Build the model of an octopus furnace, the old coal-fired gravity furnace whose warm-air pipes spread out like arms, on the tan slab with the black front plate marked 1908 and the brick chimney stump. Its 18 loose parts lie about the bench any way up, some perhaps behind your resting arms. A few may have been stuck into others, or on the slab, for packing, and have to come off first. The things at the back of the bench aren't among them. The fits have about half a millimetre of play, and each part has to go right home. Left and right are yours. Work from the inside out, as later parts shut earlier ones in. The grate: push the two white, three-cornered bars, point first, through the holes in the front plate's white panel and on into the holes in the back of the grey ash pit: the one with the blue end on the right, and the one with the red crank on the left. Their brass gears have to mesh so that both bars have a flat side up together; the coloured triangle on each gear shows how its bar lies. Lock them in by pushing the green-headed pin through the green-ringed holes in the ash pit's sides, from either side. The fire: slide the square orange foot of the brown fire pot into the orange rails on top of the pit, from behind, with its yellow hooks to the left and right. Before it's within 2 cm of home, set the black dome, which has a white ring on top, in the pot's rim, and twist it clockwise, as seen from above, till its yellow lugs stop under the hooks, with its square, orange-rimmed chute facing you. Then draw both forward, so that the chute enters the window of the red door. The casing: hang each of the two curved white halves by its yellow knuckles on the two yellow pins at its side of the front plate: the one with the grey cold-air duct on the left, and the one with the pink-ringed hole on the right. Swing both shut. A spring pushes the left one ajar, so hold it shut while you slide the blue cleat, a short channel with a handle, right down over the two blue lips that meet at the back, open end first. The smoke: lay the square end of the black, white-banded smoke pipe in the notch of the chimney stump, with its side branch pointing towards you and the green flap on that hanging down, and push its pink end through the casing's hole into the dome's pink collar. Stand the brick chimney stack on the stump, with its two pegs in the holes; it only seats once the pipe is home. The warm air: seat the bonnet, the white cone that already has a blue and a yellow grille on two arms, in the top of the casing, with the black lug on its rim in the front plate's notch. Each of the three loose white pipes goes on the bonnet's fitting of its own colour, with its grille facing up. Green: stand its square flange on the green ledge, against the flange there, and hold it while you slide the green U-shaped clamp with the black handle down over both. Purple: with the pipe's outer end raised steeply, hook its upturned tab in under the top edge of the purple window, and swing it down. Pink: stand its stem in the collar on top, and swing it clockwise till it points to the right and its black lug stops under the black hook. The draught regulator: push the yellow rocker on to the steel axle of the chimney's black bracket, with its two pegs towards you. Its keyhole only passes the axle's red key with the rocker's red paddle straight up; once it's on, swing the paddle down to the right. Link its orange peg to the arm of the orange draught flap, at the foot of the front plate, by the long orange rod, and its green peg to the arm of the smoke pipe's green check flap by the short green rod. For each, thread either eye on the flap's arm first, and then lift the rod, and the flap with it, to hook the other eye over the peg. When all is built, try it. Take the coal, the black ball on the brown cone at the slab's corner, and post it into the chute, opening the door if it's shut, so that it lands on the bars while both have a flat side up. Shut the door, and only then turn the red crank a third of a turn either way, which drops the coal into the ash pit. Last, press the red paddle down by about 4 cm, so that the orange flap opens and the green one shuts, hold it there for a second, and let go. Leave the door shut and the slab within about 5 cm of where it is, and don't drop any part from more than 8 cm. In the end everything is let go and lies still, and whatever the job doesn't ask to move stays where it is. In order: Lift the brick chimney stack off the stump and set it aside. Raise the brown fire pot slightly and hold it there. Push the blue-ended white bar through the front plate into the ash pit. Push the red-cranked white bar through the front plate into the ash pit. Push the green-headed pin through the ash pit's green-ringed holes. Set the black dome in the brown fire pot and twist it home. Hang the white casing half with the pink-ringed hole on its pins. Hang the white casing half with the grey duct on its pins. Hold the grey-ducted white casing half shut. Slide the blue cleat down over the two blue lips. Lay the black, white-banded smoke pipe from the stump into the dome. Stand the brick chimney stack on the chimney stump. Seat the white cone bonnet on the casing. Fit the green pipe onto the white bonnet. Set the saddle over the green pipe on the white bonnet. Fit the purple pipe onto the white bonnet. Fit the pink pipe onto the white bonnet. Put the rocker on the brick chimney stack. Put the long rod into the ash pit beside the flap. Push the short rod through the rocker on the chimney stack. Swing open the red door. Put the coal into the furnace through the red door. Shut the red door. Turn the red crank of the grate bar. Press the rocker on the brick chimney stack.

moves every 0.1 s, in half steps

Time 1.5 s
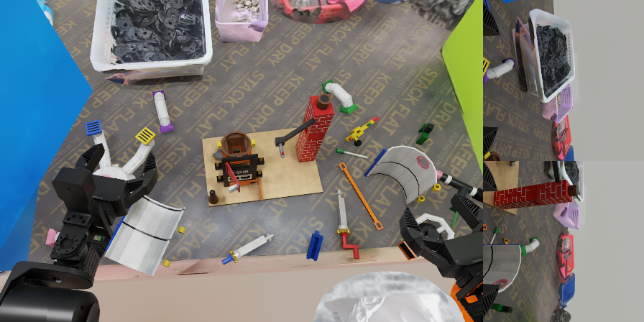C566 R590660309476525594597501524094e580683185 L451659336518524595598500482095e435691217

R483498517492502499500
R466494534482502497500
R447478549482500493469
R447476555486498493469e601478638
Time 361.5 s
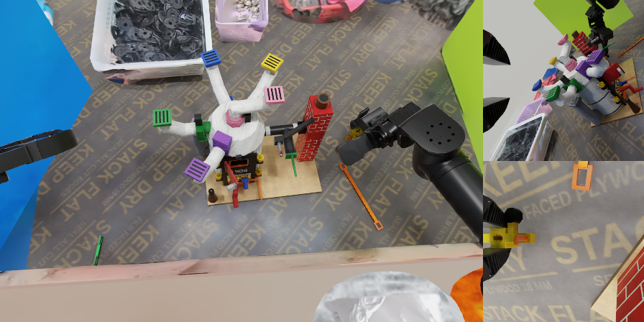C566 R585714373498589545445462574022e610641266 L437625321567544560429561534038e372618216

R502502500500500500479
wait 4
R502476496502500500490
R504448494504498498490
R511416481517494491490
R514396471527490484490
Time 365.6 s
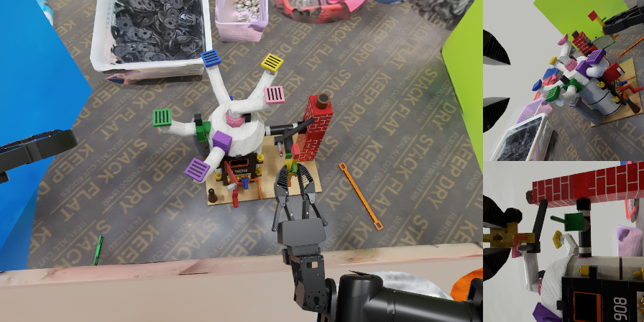C566 R529661324490477597401498489022e616659242 L437625321567544560429561534038e372618216

R488496507504500498490
R488496507
R488496507504500498490
R488496507
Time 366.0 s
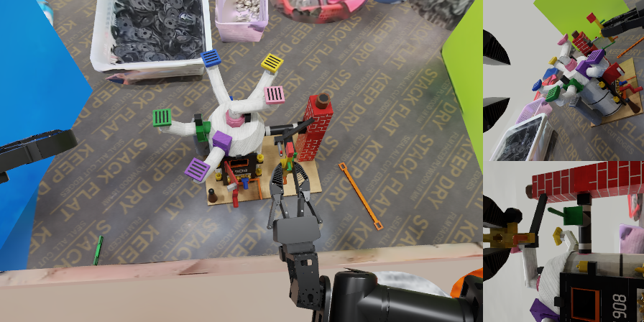C566 R527661325489475596401500489022e615660243 L437625321567544560429561534038e372618216

R492496504
R496496502
R498496502
R498496502
R498496502
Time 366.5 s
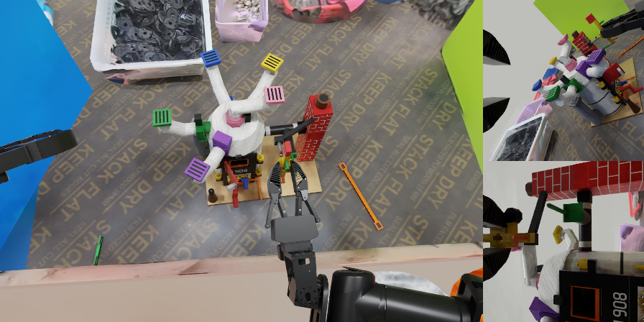C566 R526661325489475596401500489022e614661244 L437625321567544560429561534038e372618216

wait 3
R498500502
R498502502
hold
hold
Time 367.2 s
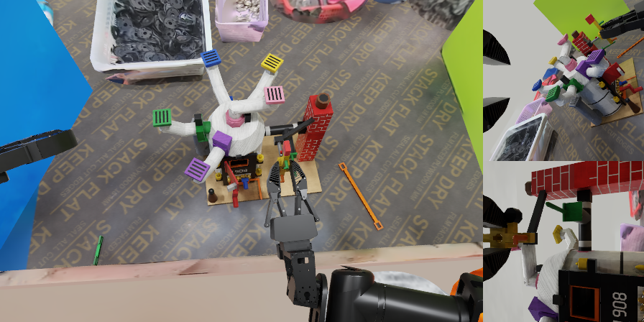C566 R526661326489475596401500489022e614661244 L437625321567544560429561534038e372618216

R498500504
R497500510
R499498514
R501496510
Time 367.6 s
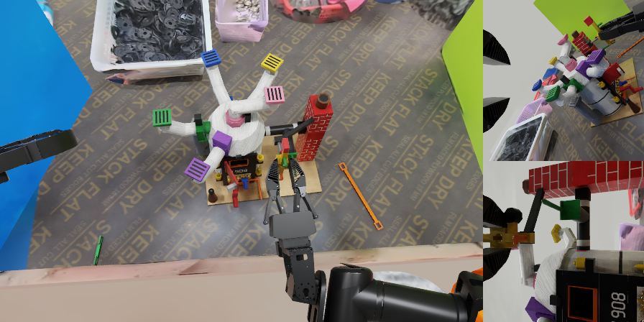C566 R525661327489475596401500489022e613661245 L437625321567544560429561534038e372618216

R501498508
R499498510
R499498512
R501500510
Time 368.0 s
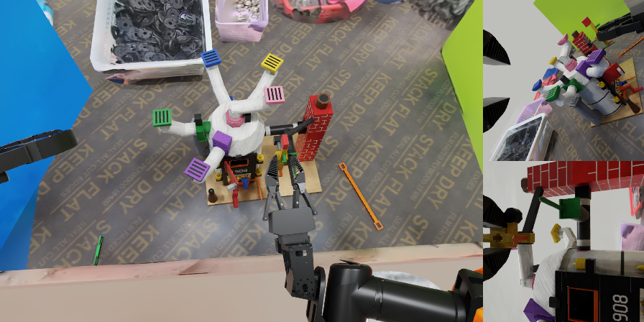C566 R525661329489474596401500489022e612661246 L437625321567544560429561534038e372618216

R501500510
R501500512
R501500514
R501500510
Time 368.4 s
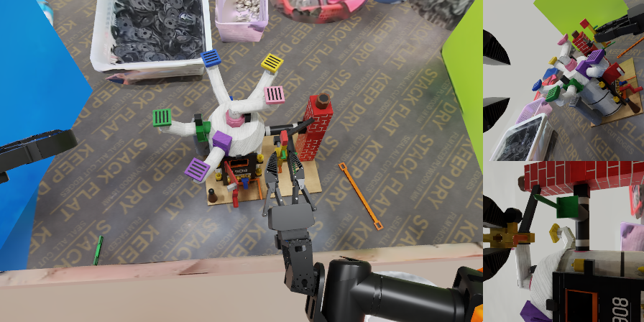C566 R525661331489475596401500489022e612661246 L437625321567544560429561534038e372618216

R501500510
R501500510
R501500512
R501500510
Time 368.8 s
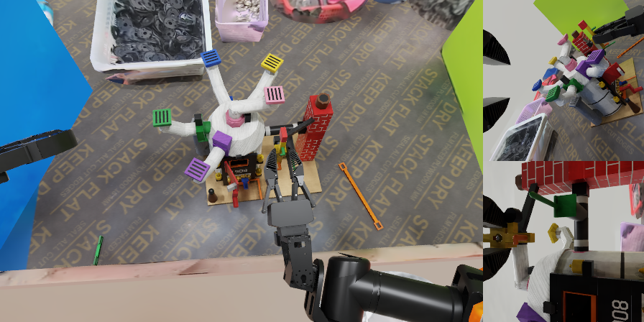C566 R524661333489475596401500489022e611661247 L437625321567544560429561534038e372618216

R501500510
R501500512
R501500514
R501500510
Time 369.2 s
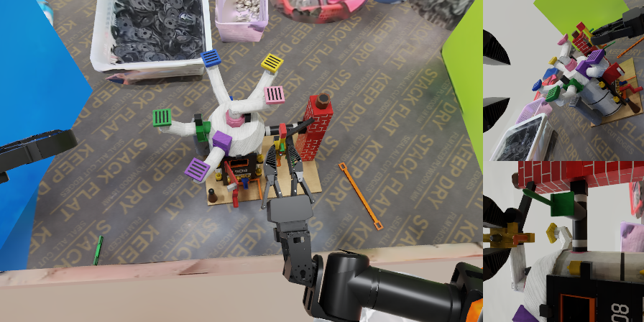C566 R524661335489475596401500489022e611661248 L437625321567544560429561534038e372618216

R500500504
hold
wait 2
R502500502499498514490
R504500502496498530490
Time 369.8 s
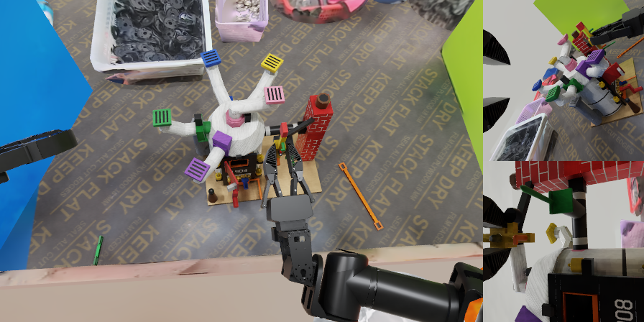C566 R524661335490475596401493488022e610662248 L437625321567544560429561534038e372618216

R504502502494500536490
R504502502494502536490
R504502502496500536490
R504502502496500536490
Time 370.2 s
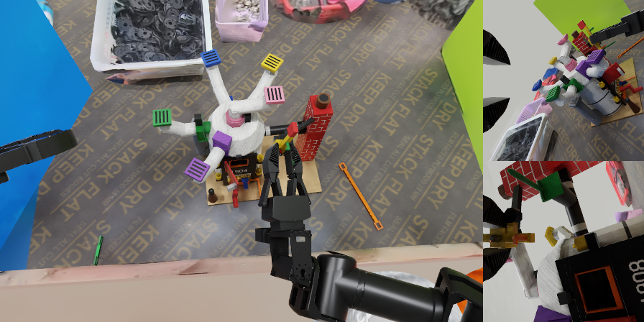C566 R525661335496476597405470488022e606667247 L437625321567544560429561534038e372618216

R504502502496500536490
R504502502494500538490
R504504502494500538490e469532482
R502504502496502536490e467532480
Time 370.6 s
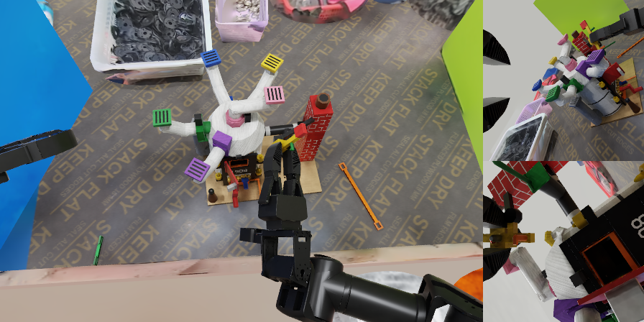C566 R525661335502479598417445490022e600672245 L437625321567544560429561534038e372618216

R502504502496502536490
R502504500496500536490
R502504500494500536490
R502504502494500536490
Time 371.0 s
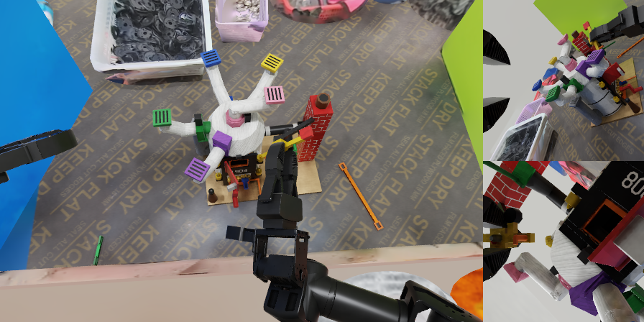C566 R526661335508484598437423492022e593678243 L437625321567544560429561534038e372618216

R502502502496500536490
R502502500496500536490
R500502500497500520490
Re493508488
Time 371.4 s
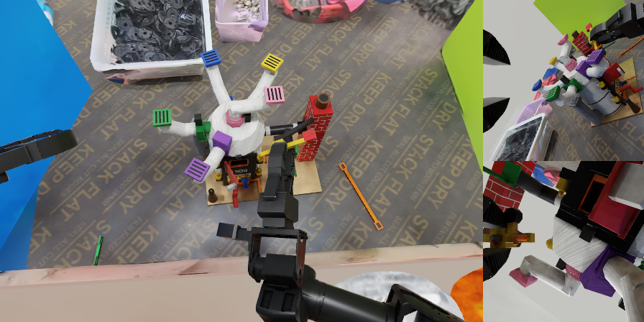C566 R526662335511488599453412494022e588680242 L437625321567544560429561534038e372618216

Re497506490
hold
hold
hold
R500500500500500502516
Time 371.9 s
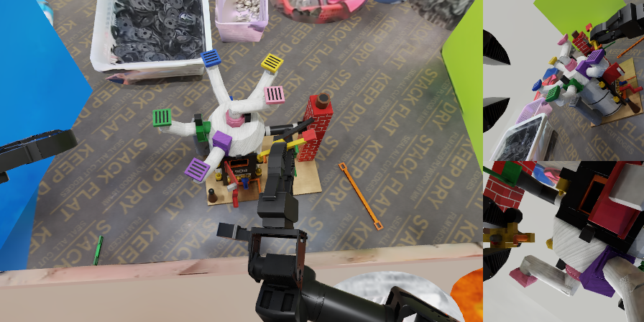C566 R526662335511488599453412494022e588681241 L437625321567544560429561534038e372618216

R500500500500500502516
R500500500500500500514
R502502500500500500506
hold
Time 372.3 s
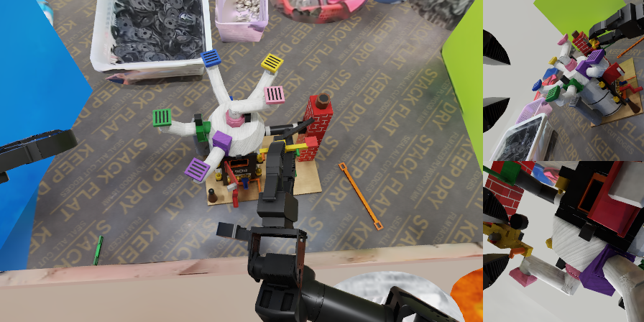C566 R526662336511487599453412494036e588681240 L437625321567544560429561534038e372618216

hold
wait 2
R499502490
R497504480
R496504474
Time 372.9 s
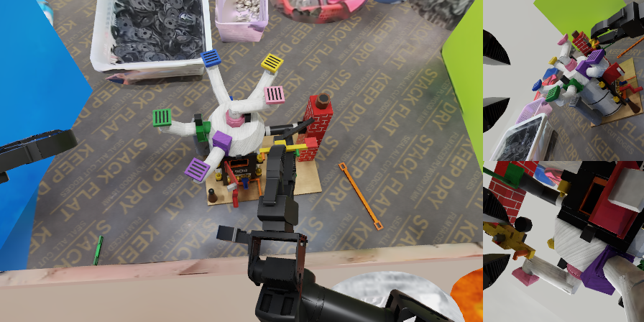C566 R526662333511487599453412494036e588681239 L437625321567544560429561534038e372618216

R496504474
R495504478
R495504484
R495502486
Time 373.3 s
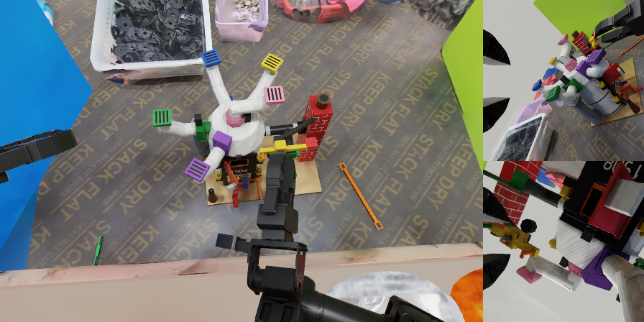C566 R526662330511487599453412494036e588682237 L437625321567544560429561534038e372618216

R495502486
R495502486
R495504486
R497502490
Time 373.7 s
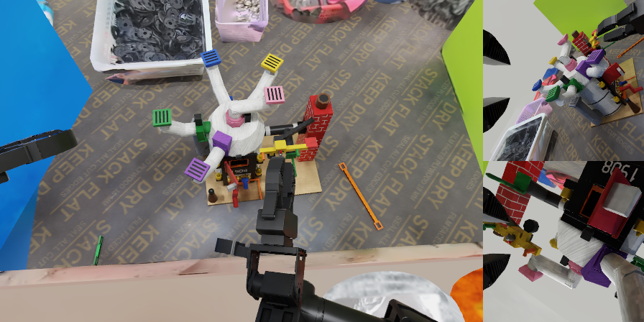C566 R525663328511487599453412494036e588683236 L437625321567544560429561534038e372618216

R498502494
R498500496
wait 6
R502482500494494496500
R506464502489488491500
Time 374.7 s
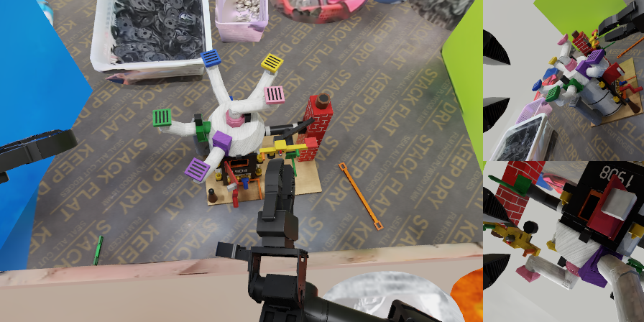C566 R525662327508491599451413496036e592680236 L437625321567544560429561534038e372618216

R516440503485482487495
R518434503481476485495
R526450502481474485500
R532474504481476485500
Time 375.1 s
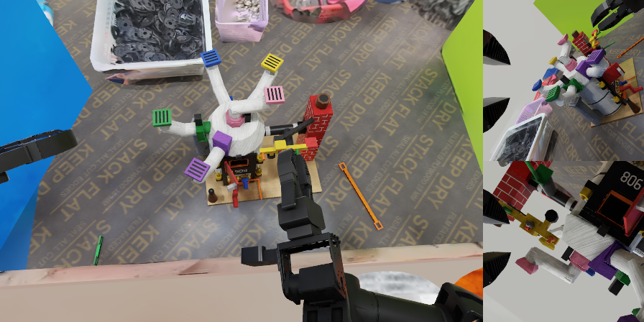C566 R530655328491508599443418501032e610666240 L437625321567544560429561534038e372618216

R538496506481476483500
R540504505483476483500
R543510507481476483500e576394465
R541510507481476483500
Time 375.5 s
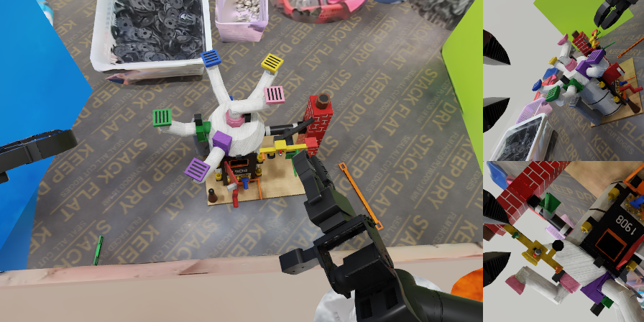C566 R536659328477524594434425503032e626648236 L437625321567544560429561534038e372618216

R543504509483478483500
R543508509483478483500
R545506511483478483500
R547510513481478481500
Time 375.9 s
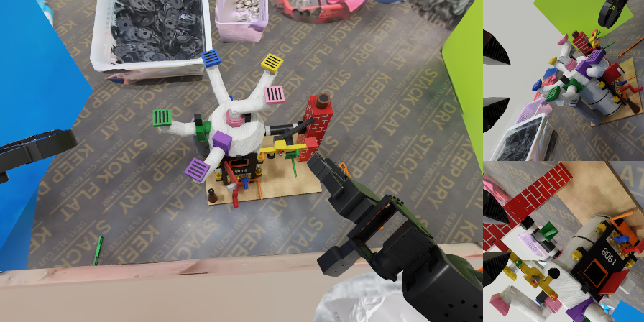C566 R544665328463545582424435502032e635626228 L437625321567544560429561534038e372618216

R547508517483478481500
R549508517483478483500
R549512517481478483500
R549514519481478483500
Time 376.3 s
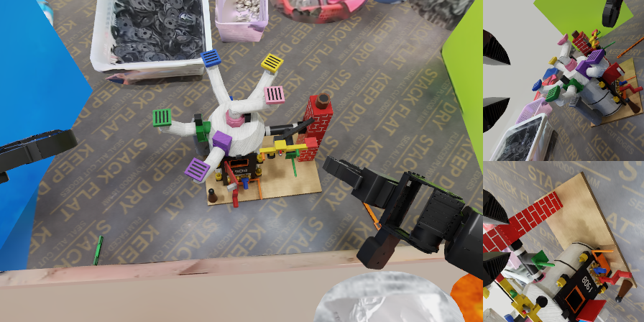C566 R553670329457562566416445497032e636620227 L437625321567544560429561534038e372618216

R545516521481478483500
R545518519481478485500
R545518519481480485500
R547520519479480485500
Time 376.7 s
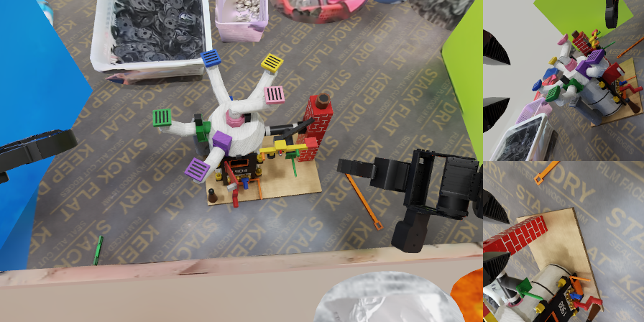C566 R560676330456575549412454491032e633624235 L437625321567544560429561534038e372618216

R543520517479478485500
R543524517479478485500
R541524517479478483500
R543524517479480483500
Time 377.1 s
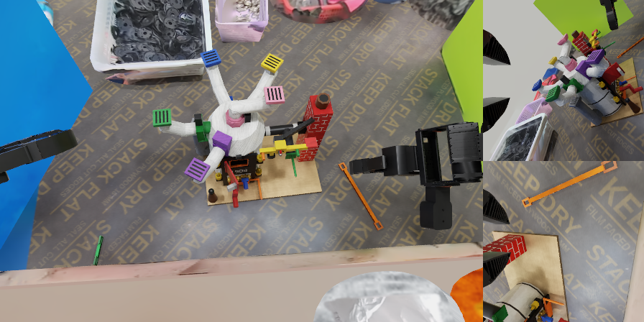C566 R570683331460588525409464480032e625627253 L437625321567544560429561534038e372618216

R541524515479480485500
R539528512477478485500
R531540510477478485500
R529544510481480483500
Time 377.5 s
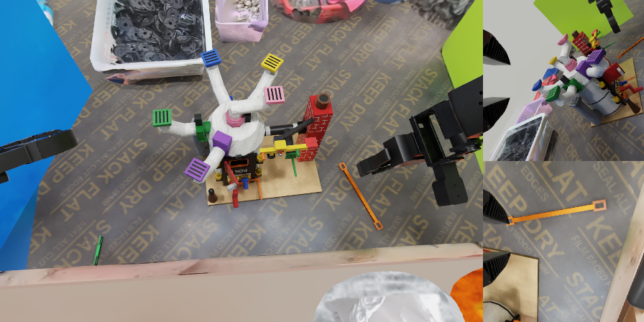C566 R577691333467594505409469471032e614622267 L437625321567544560429561534038e372618216

R522538505487486487500
R510532501492490493500
R508530503492492495500
R502528502492492495500e475478522
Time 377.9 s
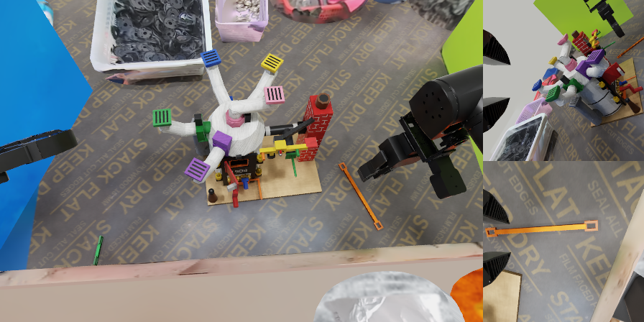C566 R579698333472596495410472466032e608619273 L437625321567544560429561534038e372618216

R502522504496494494500e479474515
R514518503498498494500
R506514502496498498500
R502510504498498498500
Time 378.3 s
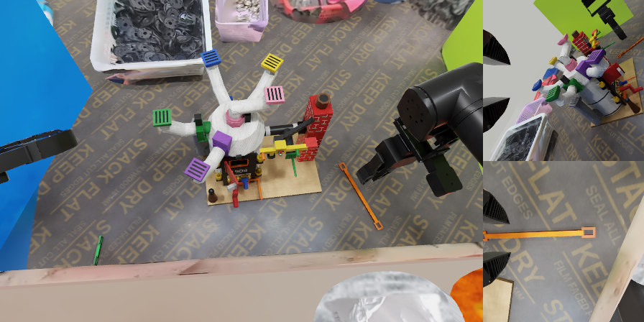C566 R580702333475596491411474464032e605616275 L437625321567544560429561534038e372618216

R500508504498496498500
R502508504e487482509
R502508504498498498500e485480511
R512506505
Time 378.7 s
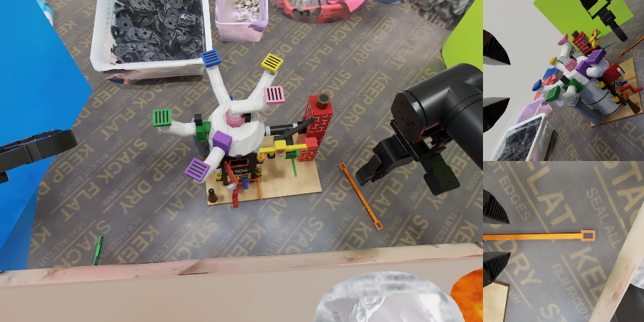C566 R580705333476597489411474463032e602614277 L437625321567544560429561534038e372618216

R502502504
hold
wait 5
R496498500504498494500
R496498500505498490500
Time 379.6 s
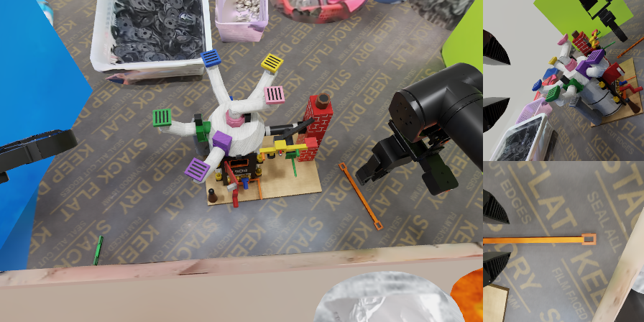C566 R581705334480598491410478462032e602614277 L437625321567544560429561534038e372618216

R490496497507498486500
R492498493509500481500
R490498493505500490500e506484496
R492498495505500490500e504476498
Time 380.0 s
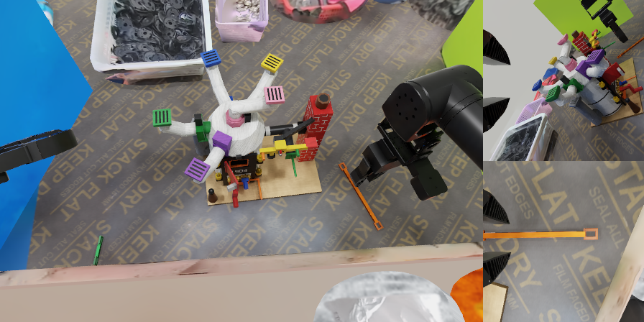C566 R578704333489599496408489461032e603613276 L437625321567544560429561534038e372618216

R502496496509498479500
R496498494507498486500
hold
hold
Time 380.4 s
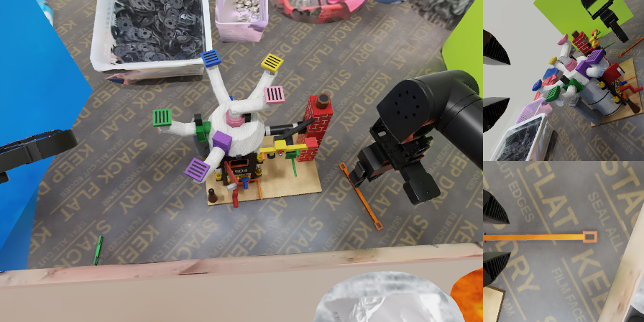C566 R578704332497600500408497461032e604612276 L437625321567544560429561534038e372618216

hold
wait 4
R500508500
R500518500
R500530498500500498500
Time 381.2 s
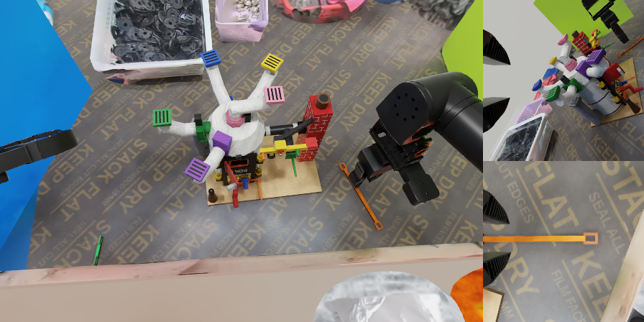C566 R578706333498600500408498461032e604612276 L437625321567544560429561534038e372618216

R498534496
R498530498e492500504
R498518498e494492504
R502510498
